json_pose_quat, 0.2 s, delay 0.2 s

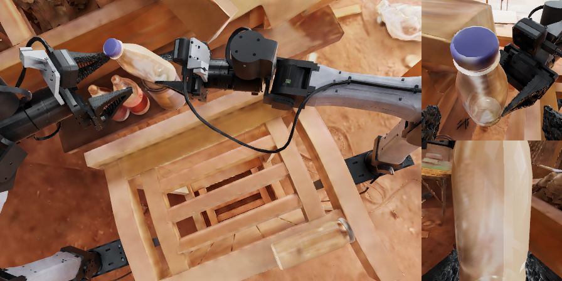R 298 36 377, 46 89 -6, 88 -44 18, 50. L 281 113 444, 27 -93 -24, -96 -29 3, 82. Camera -9 -8 890, 26 0 -97, -32 -94 -9
{"right": {"position": [0.298, 0.036, 0.377], "rotation": [0.304, -0.585, -0.433, -0.615], "gripper": 0.050}, "left": {"position": [0.281, 0.113, 0.444], "rotation": [0.376, 0.637, -0.463, 0.488], "gripper": 0.082}}

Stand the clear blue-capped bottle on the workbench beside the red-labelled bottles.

{"right": {"position": [0.299, 0.037, 0.377], "gripper": 0.034}, "left": {"position": [0.305, 0.066, 0.434], "rotation": [0.393, 0.619, -0.447, 0.513]}}
